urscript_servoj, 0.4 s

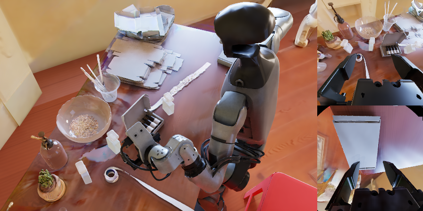R joints 6 -75 -3 15 -19 -15 65, 155 -406 55, 3 -10 -99, 100 -6 4, 55. L joints -4 49 54 -41 2 85 -83, 217 293 194, 75 -28 -60, -31 -95 4, 82. Camera -60 646 1005, 28 -51 -81, -88 -48 0
servoj([0.1036, -1.3030, -0.0575, 0.2629, -0.3285, -0.2561, 1.1382]) # right
rq_move(84) # right
servoj([-0.0652, 0.8480, 0.9478, -0.7131, 0.0346, 1.4809, -1.4468]) # left
rq_move(0) # left

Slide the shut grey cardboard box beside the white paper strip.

servoj([-0.0080, -1.3178, 0.0639, 0.4561, -0.5249, -0.4044, 1.0118]) # right
rq_move(85) # right
